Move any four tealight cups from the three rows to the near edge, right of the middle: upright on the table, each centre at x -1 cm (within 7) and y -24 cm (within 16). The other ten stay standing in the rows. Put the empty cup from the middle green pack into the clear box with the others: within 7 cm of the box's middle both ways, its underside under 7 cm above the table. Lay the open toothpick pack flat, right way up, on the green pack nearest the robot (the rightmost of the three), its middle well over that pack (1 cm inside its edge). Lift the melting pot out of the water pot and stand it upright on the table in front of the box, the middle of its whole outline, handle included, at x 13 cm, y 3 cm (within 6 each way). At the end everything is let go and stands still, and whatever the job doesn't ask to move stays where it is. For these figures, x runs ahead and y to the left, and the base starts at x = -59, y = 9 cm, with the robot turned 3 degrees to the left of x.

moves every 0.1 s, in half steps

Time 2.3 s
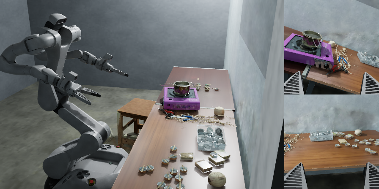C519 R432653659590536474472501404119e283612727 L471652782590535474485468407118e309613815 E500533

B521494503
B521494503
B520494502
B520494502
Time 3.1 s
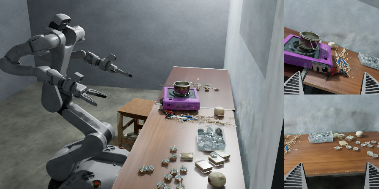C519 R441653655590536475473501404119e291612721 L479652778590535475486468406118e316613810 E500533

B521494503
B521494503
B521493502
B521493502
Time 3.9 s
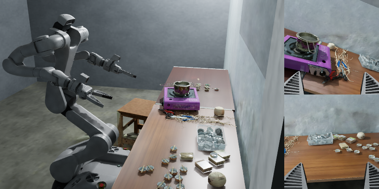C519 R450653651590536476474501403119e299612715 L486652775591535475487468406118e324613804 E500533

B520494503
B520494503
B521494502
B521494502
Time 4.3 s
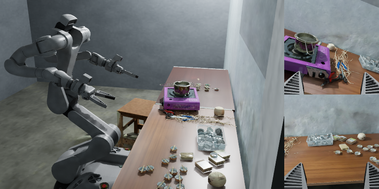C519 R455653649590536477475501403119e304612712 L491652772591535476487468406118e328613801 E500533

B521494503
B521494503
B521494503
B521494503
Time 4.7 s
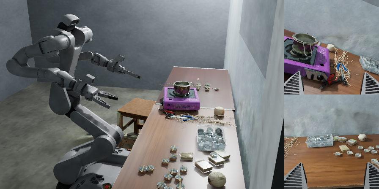C519 R460653646591536477475501403119e308612709 L495652771591535477488468406118e332613798 E500533

B521494502
B521493503
B520493503
B520493503
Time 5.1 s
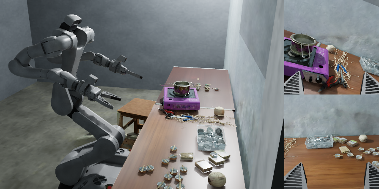C519 R464653644591536478476501403119e313612706 L499652769591535477488468406118e336613795 E500533

B520494503
B520494502
B521494502
B521494503
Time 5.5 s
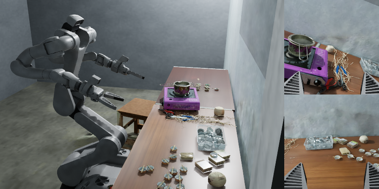C519 R468653642591536478476501403119e316612704 L502652767591535477489468406118e339613793 E500533

B521494503
B521494503
B521494503
B521494502
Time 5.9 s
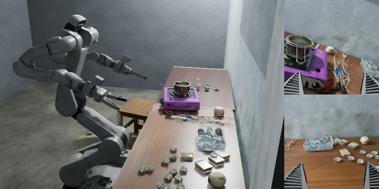C519 R474653640591536479477501403119e321612700 L507652765591535478489468406118e343613790 E500533

B521494502
B521494502
B520493503
B520493503
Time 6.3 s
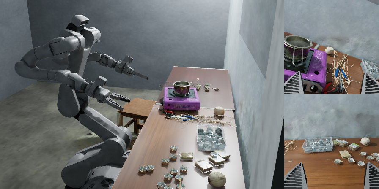C519 R478653638591536479477501403119e326612698 L511652763591535478490468406118e347613787 E500533

B520493503
B521494503
B521494503
B521494503
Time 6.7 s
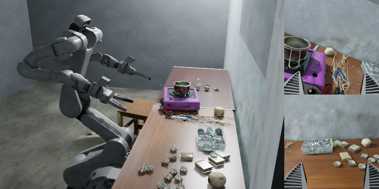C519 R483653636591536480478501402119e329612695 L514652761591535479490468406118e350613785 E500533

B521494503
B521494502
B520494502
B520494503
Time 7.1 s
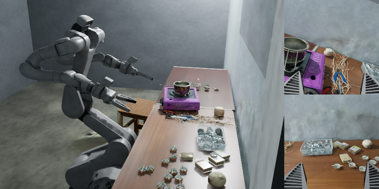C519 R488653634591536480478501402119e335612692 L519652759592535479491468406118e355613782 E500533

B520494503
B520494503
B521494503
B521493503
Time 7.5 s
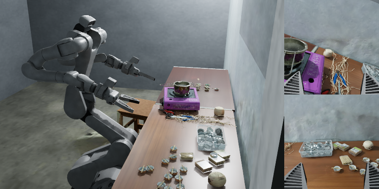C519 R493653632591536481479501402119e339612689 L523652758592535480491468406118e359613779 E500533

B521493502
B521493502
B521494503
B521494503
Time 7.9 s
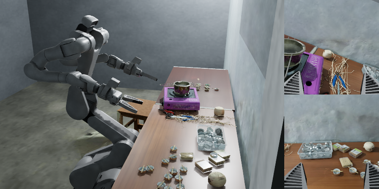C519 R497653630591536481479501402119e343612686 L527652756592535480492468406118e363613776 E500533

B521494503
B520494503
B520494503
B520494503
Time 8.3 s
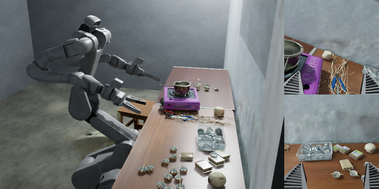C519 R502653628592536482480501402119e348612684 L531652754592535481493468406118e367613774 E500533

B520494502
B521494502
B521494503
B521493503
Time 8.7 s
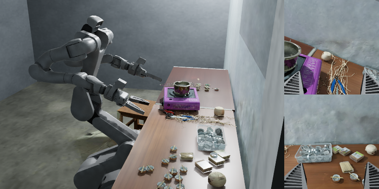C519 R507653627592536482481501402119e352612681 L535652752592535481493468406118e371613771 E500533

B521493503
B520493503
B520494503
B520494503
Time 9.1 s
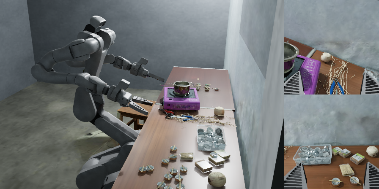C519 R512653625592536483481501402119e357612678 L539652751592535482494468406118e375613768 E500533

B520494502
B516495502
B511496501
B507497500
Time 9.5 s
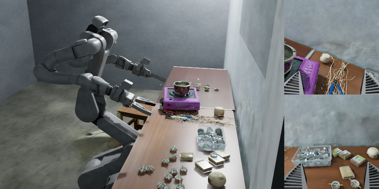C519 R515653623592536483481501402119e360612676 L542652749592535482494468405118e378613767 E500533

hold
hold
hold
hold
hold
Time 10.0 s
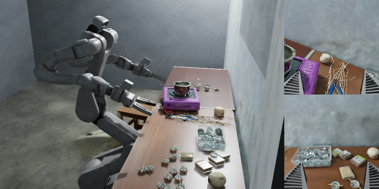C519 R516653623592536483481501402119e361613675 L543652749592535482494468405118e378613766 E500533

R509522484499492506460
R518546468499482515460
R518530478500488508460
R522526479500488508478
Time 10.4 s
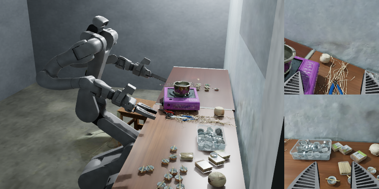C519 R518660618590543490490499401059e367625667 L543652749592535482494468405118e378613766 E500533

R523544471500482512488
R527548464499480515500
R528548466499478515500e549556388
R529548463497478515500e550540384
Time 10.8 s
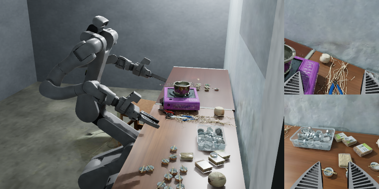C519 R522671610585553502504498400052e376637649 L543652749592535482494468405118e378613766 E500533

R527550462497478515500
R527548462499478515500
R527550460497478517500
R527548460497480515500
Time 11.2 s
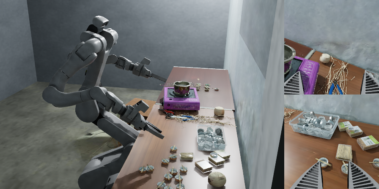C519 R526683602577562514519498402052e386640628 L543652749592535482494468405118e378613766 E500533

R527548460497480515500
R523546465499480515500
R522536465496484511500
R519526472498488509500
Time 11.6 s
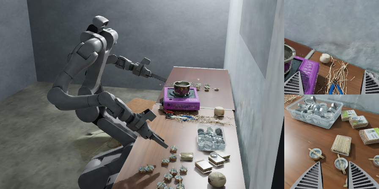C519 R530692596568570522530500405052e396638613 L543652749592535482494468405118e378613766 E500533

R514522479497490507500
R513518481497490507500
R509514486499492504500
R509510486498494502500
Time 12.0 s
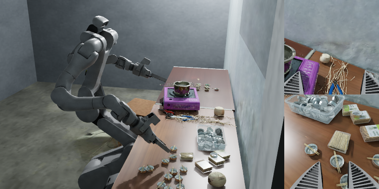C519 R532696593564573525536501407052e401636607 L543652749592535482494468405118e378613766 E500533

R506510491498494502500
R505508493
R505508493498496502500
R503508495
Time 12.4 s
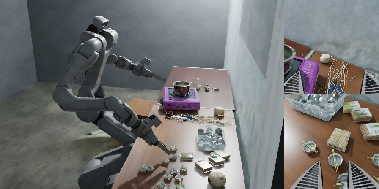C519 R533698591562574527538501408052e403636605 L543652749592535482494468405118e378613766 E500533

R505506493498496502500
R503506495
R503502495
hold
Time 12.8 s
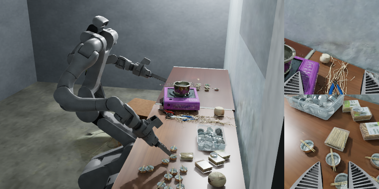C519 R533699590561575527539501408052e405635604 L543652749592535482494468405118e378613766 E500533

hold
hold
R521512512
R543522522
R548530515
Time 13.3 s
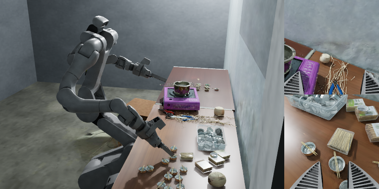C519 R537703594560575528540502409052e408637604 L543652749592535482494468405118e378613766 E500533

R542538506
R525524501
R513512495
R505516495
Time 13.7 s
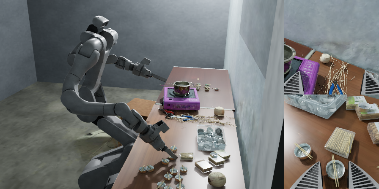C519 R541708595561575528540501408052e412639605 L543652749592535482494468405118e378613766 E500533

R502514498500500500477
R502504498500500500477
R502500498500500500491
R500500500500500500494
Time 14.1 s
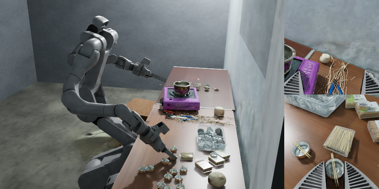C519 R542709594561575528540501408035e412639605 L543652749592535482494468405118e378613766 E500533

R500500500500500500494
R500500502500500500494
R500480502500500500504
R500460500
R498450498
R496454503
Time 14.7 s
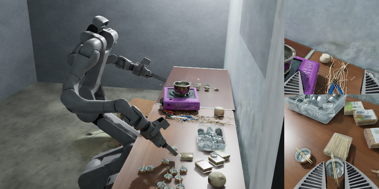C519 R542701594561575527540501408035e412638604 L543652749592535482494468405118e378613766 E500533

R496474503
R496492503
R496500503
R496500503
R496500503
hold
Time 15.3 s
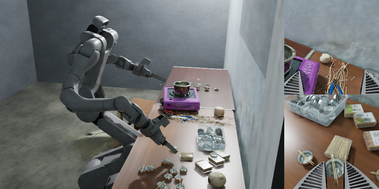C519 R542699594561575527540501408035e412637603 L543652749592535482494468405118e378613766 E500533

hold
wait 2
R476500503
R452500506
R432506516
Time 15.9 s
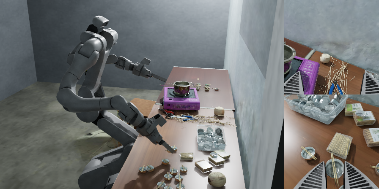C519 R536698594561574527540501408035e407636605 L543652749592535482494468405118e378613766 E500533

R424508517500502502500
R430510516
R429510514
R427508511
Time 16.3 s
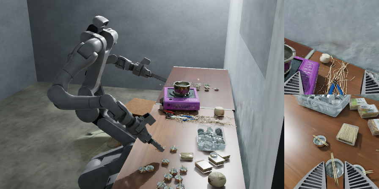C519 R523698597561574527539501408035e394634609 L543652749592535482494468405118e378613766 E500533

R431510512500502502500
R429512512
R431510510
R437512511
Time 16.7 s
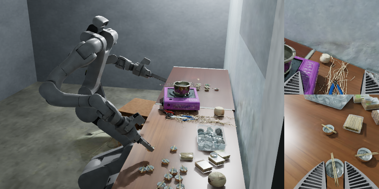C519 R510699599561575526538502407035e383631616 L543652749592535482494468405118e378613766 E500533

R458510506
R476520503
R485528499498502500500
R488530500
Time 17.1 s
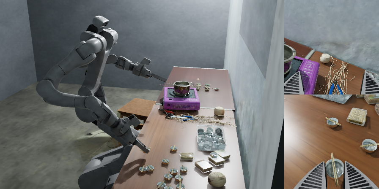C519 R505703600561575526537502407035e379630619 L543652749592535482494468405118e378613766 E500533

R489524498
R491520498
R493516497
R495512497
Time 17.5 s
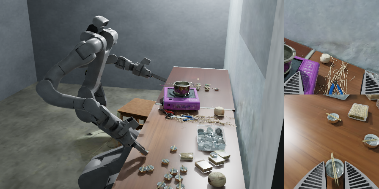C519 R503706600561575526537502407035e378630621 L543652749592535482494468405118e378613766 E500533

R497512496
R499514496
R501514496
R503512495
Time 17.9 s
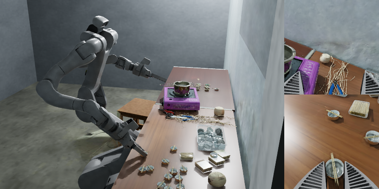C519 R503708600561575526537502407035e377630621 L543652749592535482494468405118e378613766 E500533

R505506495
R503502495500500498518
R503502495498500498518
R504502497498500498512
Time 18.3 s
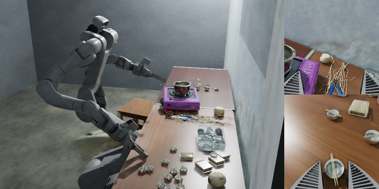C519 R503709600561575526537502407050e378631621 L543652749592535482494468405118e378613766 E500533

hold
hold
hold
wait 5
R500468498
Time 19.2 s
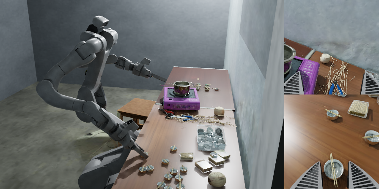C519 R503708599562575525537501407052e378630621 L543652749592535482494468405118e378613766 E500533

R500438498500498500500
R489446478502490502500
R481468455502484502500
R482476442500486502500
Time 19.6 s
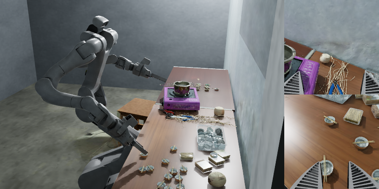C519 R501699592559575529543501410052e379628615 L543652749592535482494468405118e378613766 E500533

R484484442502486500500
R487492437502484500500
R486496431500484500500
R494494452500490498500e518472458
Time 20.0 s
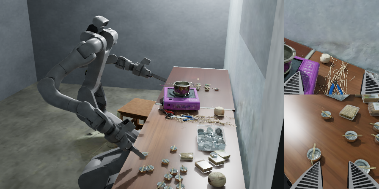C519 R498698580556575535552502414052e385625606 L543652749592535482494468405118e378613766 E500533

R494494452500490498500e520468455
R483500444500488502500
R485500446500488502500
R495494456500490498500
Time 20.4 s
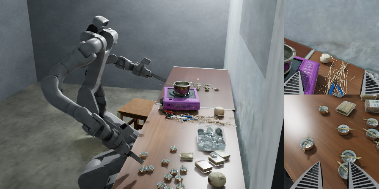C519 R495699569553575539558502418052e390621599 L543652749592535482494468405118e378613766 E500533

R501492473500494498500e514468469
R500494480502496500500e510460467
R487502478500494502500
R491500477500494500500
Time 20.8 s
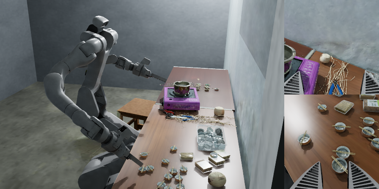C519 R494699564552575541561502421052e394617594 L543652749592535482494468405118e378613766 E500533

R499496484
R504492487500496500500e512472479
R500494492e508466478
R493500487
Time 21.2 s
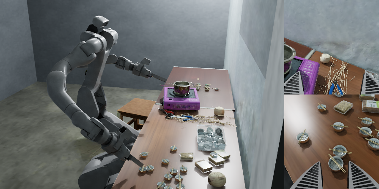C519 R495698562551575542562501422052e397614591 L543652749592535482494468405118e378613766 E500533

R494500491
R498496492502498500500
R501496496e514484487
R505492497e508482488
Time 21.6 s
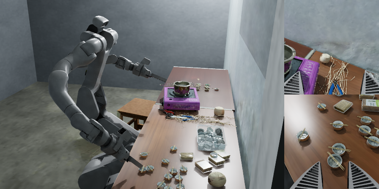C519 R494698560551575543563502422052e399612589 L543652749592535482494468405118e378613766 E500533

R499498496
hold
hold
R503496504
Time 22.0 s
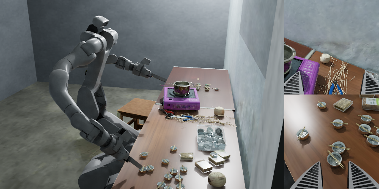C519 R493698560550575543563502423052e399611589 L543652749592535482494468405118e378613766 E500533

R503496504
R502496502
hold
hold
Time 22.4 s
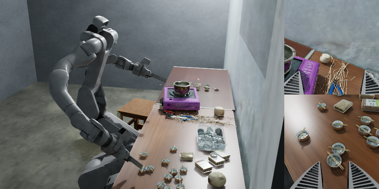C519 R494698560551575543563502423052e399611589 L543652749592535482494468405118e378613766 E500533

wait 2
R517512515
R536526529
R538540529500498498500
R535544520
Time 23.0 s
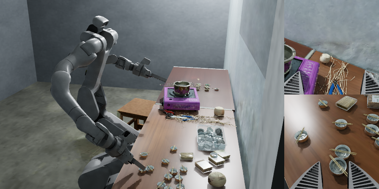C519 R498705566550575544564503423052e401613589 L543652749592535482494468405118e378613766 E500533

R527522505
R518510496
R505518495
R503514495498500500477
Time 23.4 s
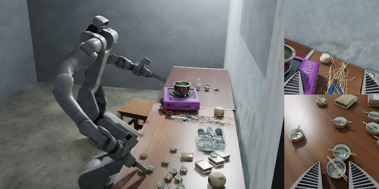C519 R500709566550574544564502423045e403616589 L543652749592535482494468405118e378613766 E500533

R505502497498500498477
R502500498498500500491
R498502498498500500494
R498504498498500500494
